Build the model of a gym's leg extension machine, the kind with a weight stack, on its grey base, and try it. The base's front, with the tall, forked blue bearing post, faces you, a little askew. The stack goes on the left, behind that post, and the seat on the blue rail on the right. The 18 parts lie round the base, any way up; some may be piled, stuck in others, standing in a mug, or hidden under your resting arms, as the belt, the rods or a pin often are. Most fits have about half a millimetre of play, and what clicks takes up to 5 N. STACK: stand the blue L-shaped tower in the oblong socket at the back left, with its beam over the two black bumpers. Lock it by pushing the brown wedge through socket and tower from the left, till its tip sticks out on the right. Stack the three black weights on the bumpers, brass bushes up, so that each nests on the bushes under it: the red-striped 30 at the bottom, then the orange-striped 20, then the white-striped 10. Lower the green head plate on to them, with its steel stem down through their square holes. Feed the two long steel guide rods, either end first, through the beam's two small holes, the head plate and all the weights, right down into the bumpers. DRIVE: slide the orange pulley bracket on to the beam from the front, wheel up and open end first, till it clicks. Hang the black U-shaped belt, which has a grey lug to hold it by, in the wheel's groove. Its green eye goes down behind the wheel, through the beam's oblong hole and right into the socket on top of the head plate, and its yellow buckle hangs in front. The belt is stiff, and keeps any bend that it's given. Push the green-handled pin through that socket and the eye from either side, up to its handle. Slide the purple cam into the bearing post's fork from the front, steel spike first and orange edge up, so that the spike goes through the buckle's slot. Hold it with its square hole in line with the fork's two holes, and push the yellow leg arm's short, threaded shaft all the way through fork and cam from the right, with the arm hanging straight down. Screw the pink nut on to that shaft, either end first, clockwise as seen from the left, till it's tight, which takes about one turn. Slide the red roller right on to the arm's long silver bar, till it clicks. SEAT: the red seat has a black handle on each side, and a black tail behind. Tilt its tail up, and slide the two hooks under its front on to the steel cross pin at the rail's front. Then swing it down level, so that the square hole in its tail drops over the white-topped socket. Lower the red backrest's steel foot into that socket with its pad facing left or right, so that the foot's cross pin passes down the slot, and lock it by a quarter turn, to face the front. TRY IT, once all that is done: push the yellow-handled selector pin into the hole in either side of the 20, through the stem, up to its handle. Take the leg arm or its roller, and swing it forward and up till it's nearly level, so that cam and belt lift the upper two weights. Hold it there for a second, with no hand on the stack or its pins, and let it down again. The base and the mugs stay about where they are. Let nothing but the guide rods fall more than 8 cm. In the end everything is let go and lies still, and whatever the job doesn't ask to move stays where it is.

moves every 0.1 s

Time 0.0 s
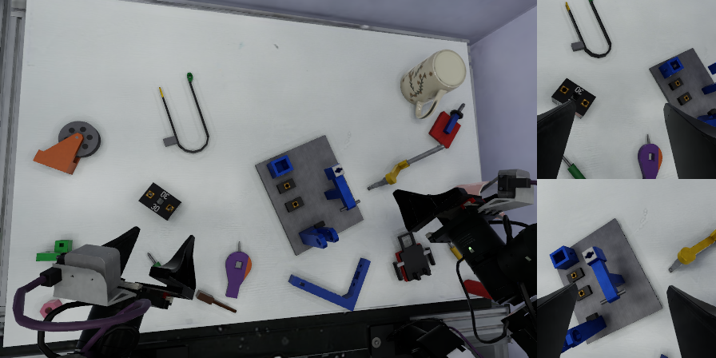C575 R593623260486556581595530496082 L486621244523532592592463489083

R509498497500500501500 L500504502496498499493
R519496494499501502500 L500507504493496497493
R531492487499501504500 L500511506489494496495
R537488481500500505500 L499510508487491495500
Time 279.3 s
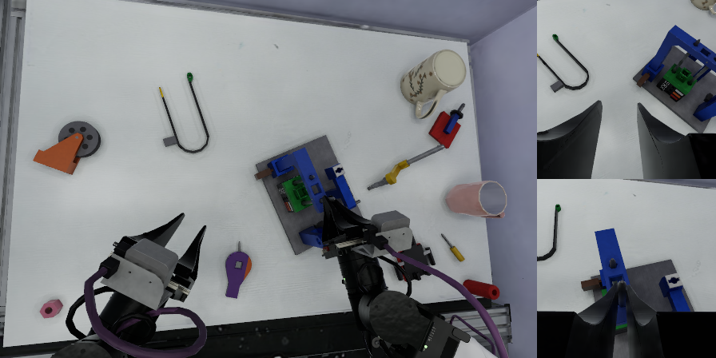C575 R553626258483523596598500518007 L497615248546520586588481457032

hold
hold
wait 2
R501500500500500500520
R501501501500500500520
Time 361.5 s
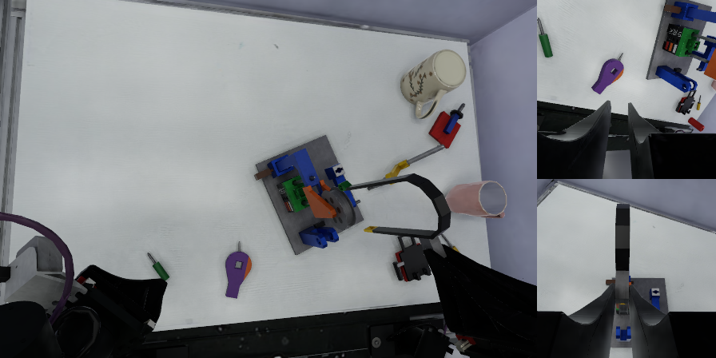C575 R560573241459524588591500542012 L484620227524580555567446550016

L492506511504499505500
L493507511504499505500
L493507511504499504500
L494505509503499504500
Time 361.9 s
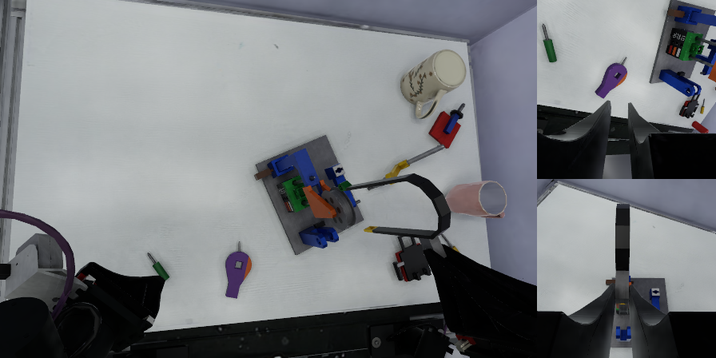C575 R560573241459524588591500542012 L483621228522580555568447550016

L496501507503500503500
L498498505503500502500
L499499503
hold
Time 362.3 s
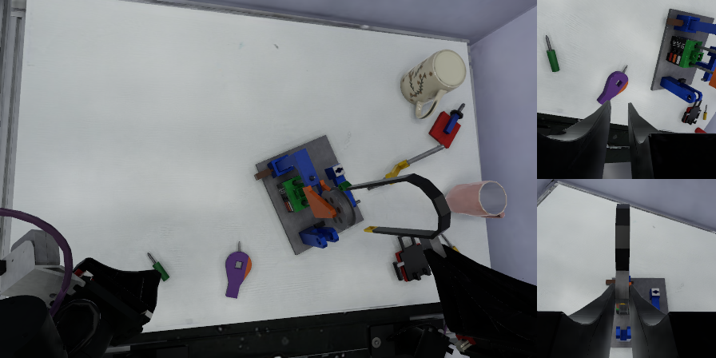C575 R560573241459524588591500542012 L482621230520579558569447549016

hold
L501501498
L501500498
L501500498
L501500498
L501500498
L501500498
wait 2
R500505500
R500510501
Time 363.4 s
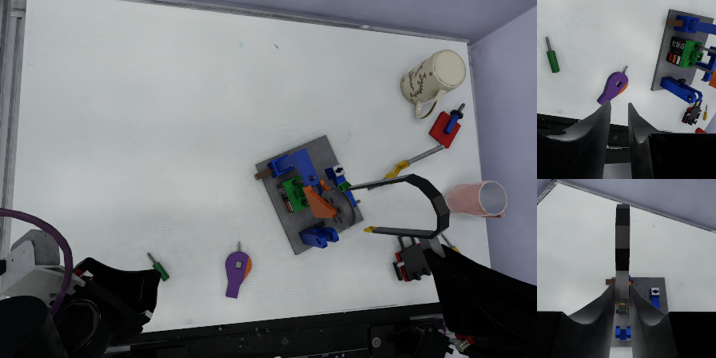C575 R560575241460525588591499542012 L482621230520579558570447548016

R500508501
R499505501
R499499502502500504490
R499499502502500504490
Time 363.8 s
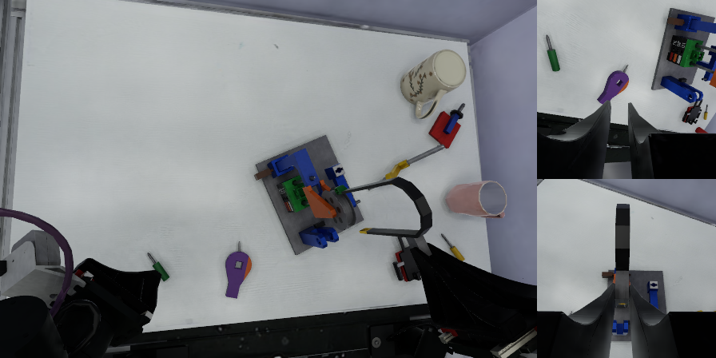C575 R560579241460527588591497542012 L482621230520579558570447549016

R499499503503500504490
R499499504503501504490
R499501504502501504490
R499497503502501504490
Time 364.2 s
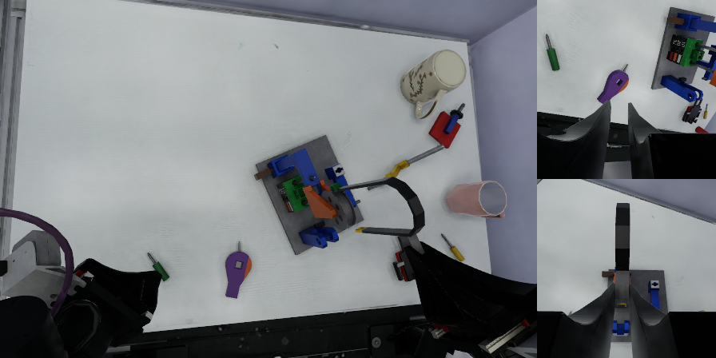C575 R560582241460527588591498542012 L482621229520579558570447549016

R499494503502501504490
R500492502502500504490
R500492502502500504490
R500492502502500504490
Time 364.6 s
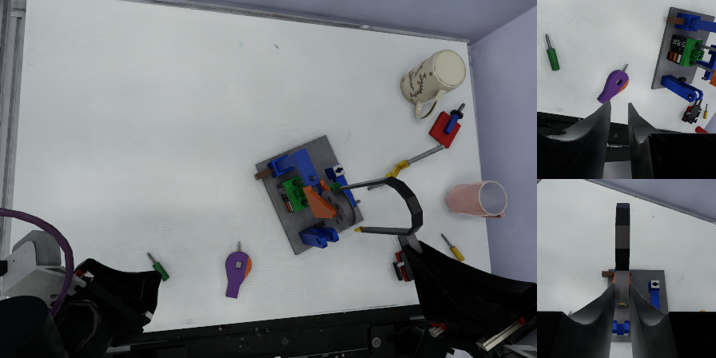C575 R560582241460527588591498542012 L482621229520579558570447549016

R499492502503501504490
R499492502502500504490
R499494501502500503490
R499496501
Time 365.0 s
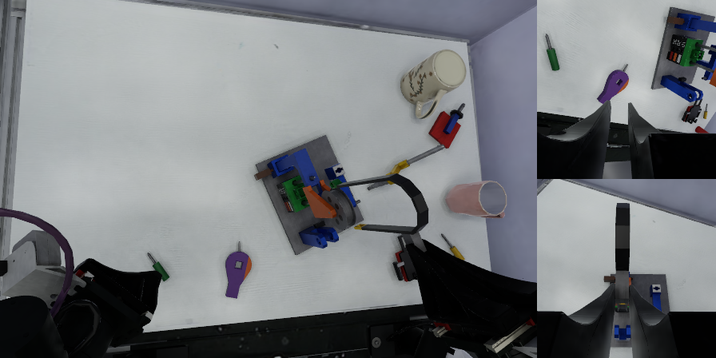C575 R560580242460524588591500541012 L482621229520579558570447549016

hold
hold
hold
R500502500
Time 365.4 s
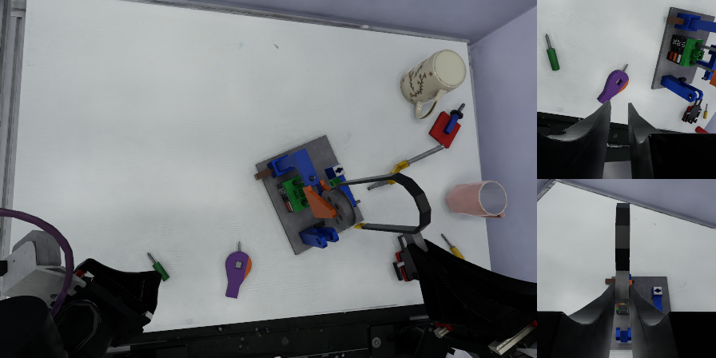C575 R560580242460523588591501541012 L482621229520579558570447549016

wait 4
R501502497
R502502494
R502502494
R502500495
R501500496
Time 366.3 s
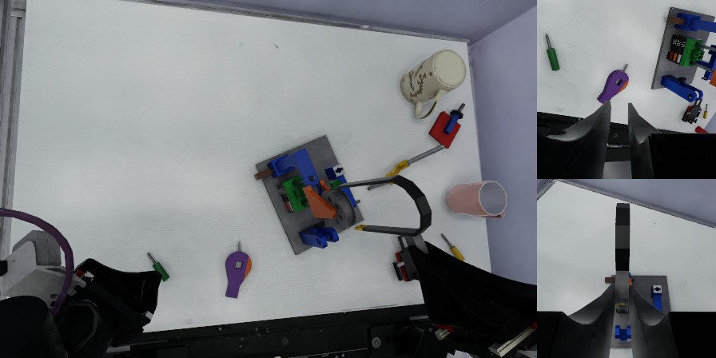C575 R560580241459523588591501542012 L482621229520579558570447549016

R501501497
R501502498
R501501498
R501501499
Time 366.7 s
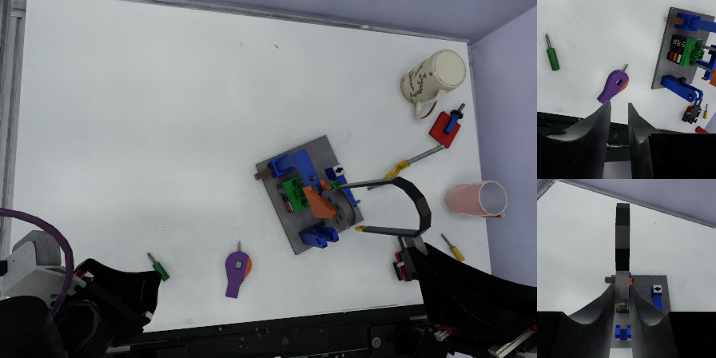C575 R560580241459523588591501542012 L482621229520579558570447549016

hold
hold
hold
hold
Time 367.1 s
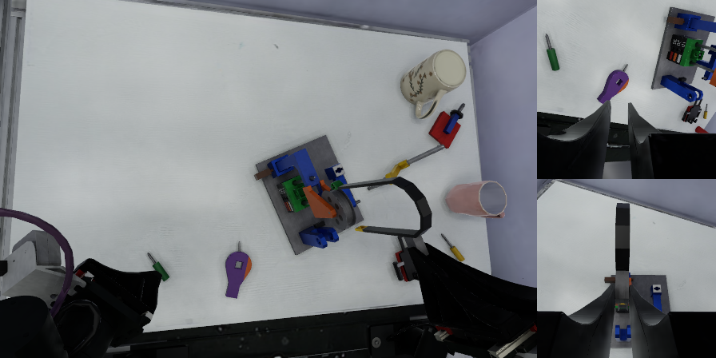C575 R560580241460523589591500541012 L482621229520579558570447549016

hold
hold
hold
hold
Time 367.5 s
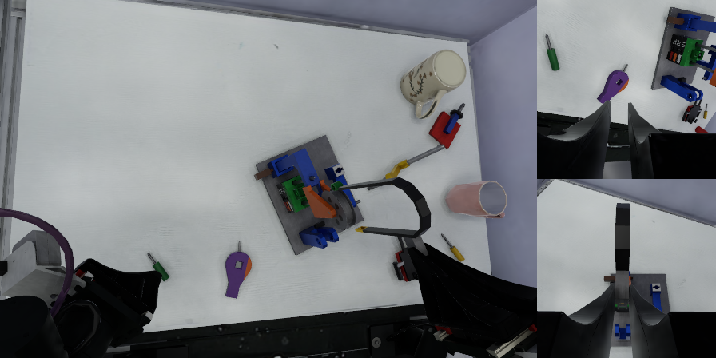C575 R561581241460524589591500541012 L482621229520579558570447549016

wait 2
R500502500
R499505500
R499508500
R498510501
R497509501
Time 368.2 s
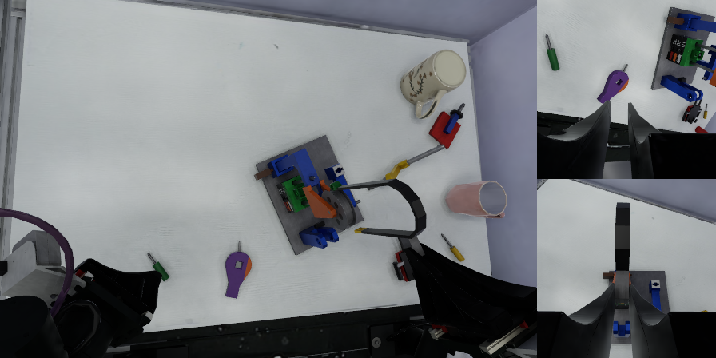C575 R561583241460525588591500541012 L482621229520579558570447549016

R497508502
R497508502
R498508502
R498508502
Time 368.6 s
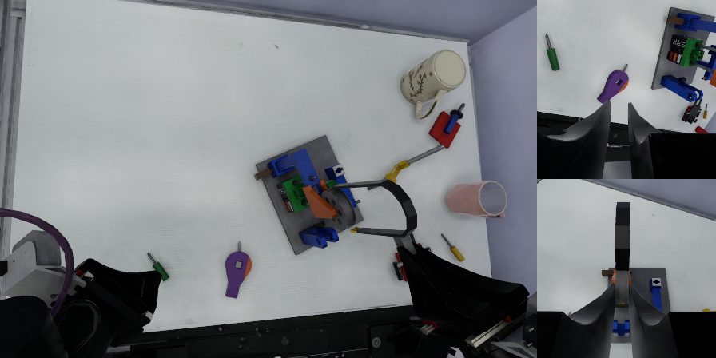C575 R561587241461526588591499541012 L482621229520579558570447549016

R497509502
R497509502
R497509503
R497508503
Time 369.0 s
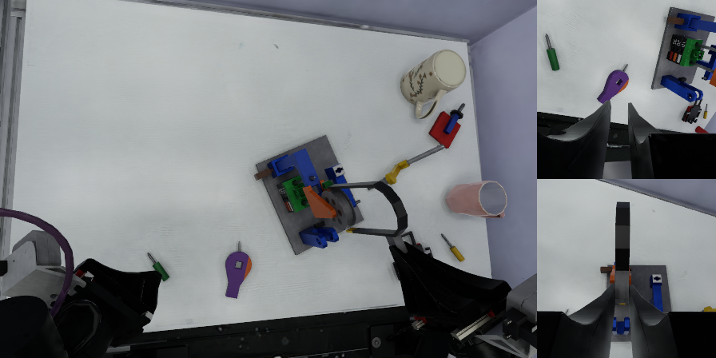C575 R561591240461526588591499541012 L482621229520579558570447549016

R497507503
R497503503502500503490
R497503503502500503490
R497503503502500503490
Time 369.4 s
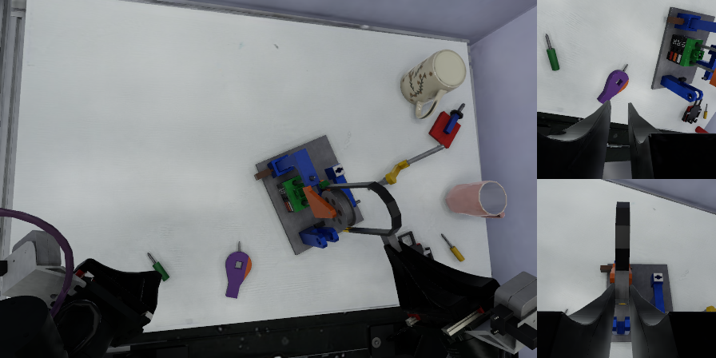C575 R561593241461526588591499541012 L482621229520579558570447549016

R498505503
R498505503
R498505503
R497504503
